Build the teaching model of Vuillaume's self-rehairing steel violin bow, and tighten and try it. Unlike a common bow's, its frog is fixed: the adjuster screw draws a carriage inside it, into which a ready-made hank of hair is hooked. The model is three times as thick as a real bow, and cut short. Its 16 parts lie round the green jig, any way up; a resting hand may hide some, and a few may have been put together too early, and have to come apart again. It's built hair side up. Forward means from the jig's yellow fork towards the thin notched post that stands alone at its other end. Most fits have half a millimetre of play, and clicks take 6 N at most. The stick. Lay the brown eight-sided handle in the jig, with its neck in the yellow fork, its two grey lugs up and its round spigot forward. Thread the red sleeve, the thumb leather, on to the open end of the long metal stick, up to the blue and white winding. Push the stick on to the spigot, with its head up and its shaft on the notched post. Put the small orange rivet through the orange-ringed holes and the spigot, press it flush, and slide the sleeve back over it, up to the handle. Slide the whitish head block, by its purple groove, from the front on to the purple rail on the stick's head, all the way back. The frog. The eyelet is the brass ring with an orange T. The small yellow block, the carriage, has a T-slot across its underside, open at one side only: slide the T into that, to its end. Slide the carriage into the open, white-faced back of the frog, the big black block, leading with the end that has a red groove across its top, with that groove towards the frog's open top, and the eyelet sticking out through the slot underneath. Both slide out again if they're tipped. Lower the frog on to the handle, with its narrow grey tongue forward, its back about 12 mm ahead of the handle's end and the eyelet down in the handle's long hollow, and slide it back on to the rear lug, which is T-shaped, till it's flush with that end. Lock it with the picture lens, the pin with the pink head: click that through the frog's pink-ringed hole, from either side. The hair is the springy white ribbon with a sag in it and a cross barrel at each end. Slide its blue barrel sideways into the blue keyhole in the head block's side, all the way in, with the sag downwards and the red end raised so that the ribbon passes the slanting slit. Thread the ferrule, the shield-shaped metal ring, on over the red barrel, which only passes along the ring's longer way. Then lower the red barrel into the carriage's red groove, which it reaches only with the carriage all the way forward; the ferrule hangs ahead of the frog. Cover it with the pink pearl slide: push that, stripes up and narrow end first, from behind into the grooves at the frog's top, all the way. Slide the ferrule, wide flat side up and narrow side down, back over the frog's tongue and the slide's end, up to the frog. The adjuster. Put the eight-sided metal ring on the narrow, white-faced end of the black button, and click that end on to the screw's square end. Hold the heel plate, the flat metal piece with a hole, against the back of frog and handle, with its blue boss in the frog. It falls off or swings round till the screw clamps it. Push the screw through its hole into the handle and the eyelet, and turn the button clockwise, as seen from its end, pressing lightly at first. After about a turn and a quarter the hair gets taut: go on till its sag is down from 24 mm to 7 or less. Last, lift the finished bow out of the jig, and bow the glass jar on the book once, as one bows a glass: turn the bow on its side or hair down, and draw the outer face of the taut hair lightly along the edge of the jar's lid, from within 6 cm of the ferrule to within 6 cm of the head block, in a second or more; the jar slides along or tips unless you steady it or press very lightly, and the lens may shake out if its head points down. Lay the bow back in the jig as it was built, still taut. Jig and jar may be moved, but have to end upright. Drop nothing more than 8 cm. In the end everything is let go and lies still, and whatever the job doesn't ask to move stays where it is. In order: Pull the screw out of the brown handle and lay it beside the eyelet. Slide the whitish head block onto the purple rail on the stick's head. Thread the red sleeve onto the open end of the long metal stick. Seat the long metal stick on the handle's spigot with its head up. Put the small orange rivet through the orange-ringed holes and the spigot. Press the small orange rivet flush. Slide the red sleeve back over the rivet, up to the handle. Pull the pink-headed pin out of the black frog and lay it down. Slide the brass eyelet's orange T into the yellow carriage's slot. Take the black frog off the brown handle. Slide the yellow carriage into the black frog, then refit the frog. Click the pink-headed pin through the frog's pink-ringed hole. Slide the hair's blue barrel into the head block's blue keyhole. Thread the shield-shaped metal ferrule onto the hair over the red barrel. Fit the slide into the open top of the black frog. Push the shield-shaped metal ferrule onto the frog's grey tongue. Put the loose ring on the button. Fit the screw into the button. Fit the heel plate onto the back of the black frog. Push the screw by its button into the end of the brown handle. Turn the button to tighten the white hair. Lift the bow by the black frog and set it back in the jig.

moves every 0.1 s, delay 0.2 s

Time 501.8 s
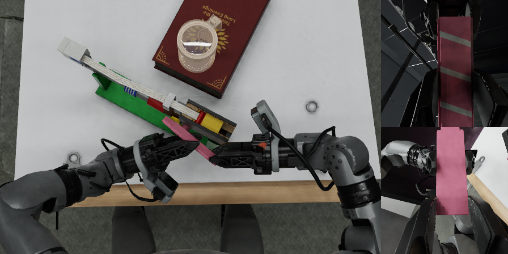C579 R509685274402521499518586548031e569671238 L505683280592468524518586548031e436666251

L500498501
L500499501
L500499501
R500501500500500500514
R500500500500500500512
R500500499500500500510
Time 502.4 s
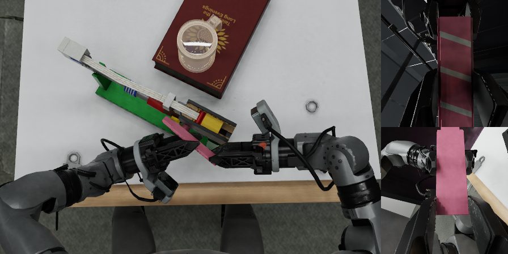C579 R509685274402521499518586548032e569671238 L505683280592468524517586548031e435666251

R499499499
R499498499
R499498498
R506497498
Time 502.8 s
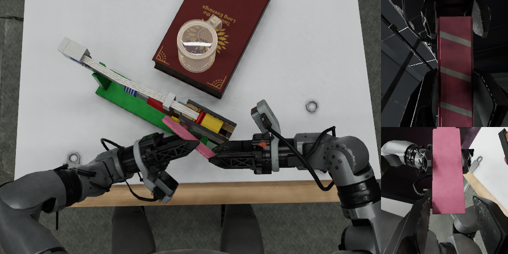C579 R509686274402522500519586548042e570670238 L505683280591468524518586548031e435666251

R514495498
R519494500
R521494501
R513495501 L497502502494497502490
R506497501 L493505503487494504490
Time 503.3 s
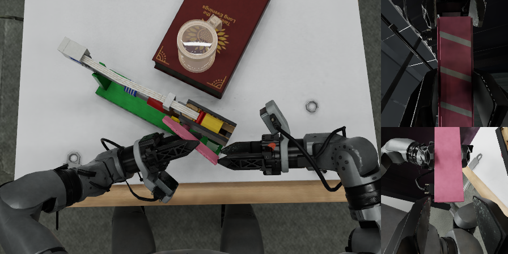C579 R514685273402522499519586548042e572668237 L505683280591468524518586548031e435666251

R501497501 L491506502482491504490
R501498501 L491508501480491503490
R501498501 L491509501480490502490
R501498501 L490510502480490502490
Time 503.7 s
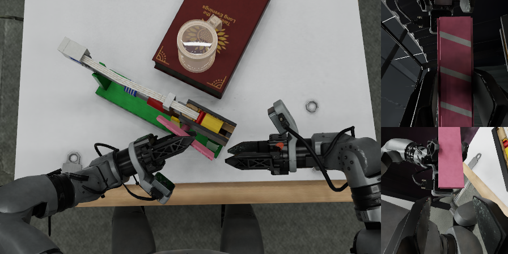C579 R516685273402522499519586547042e573667236 L501684282590478538509594534031e432664249

R501498501 L488510501480490501490
R501498500 L488509502481490500490
R501498500 L487510502481490499490
R501498500 L487510502480490498490
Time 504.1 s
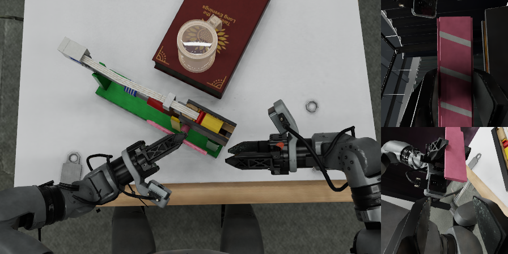C579 R516685273402522499519586547042e573667236 L498688283585489551504599515031e428662246

R501498500 L485511502480490497490
R501498500 L485511502480491496490
R501498500 L485513501480492495490
R501498500 L484513501480492493490
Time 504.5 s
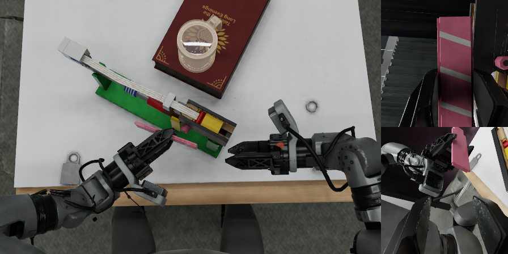C579 R516685273402522499519586547042e573667236 L492692285576502565506599490031e426660243

R501498500 L483514501479493492490
R501498500 L482514502480494491490
L481515503480496490490
L480515502480497489490
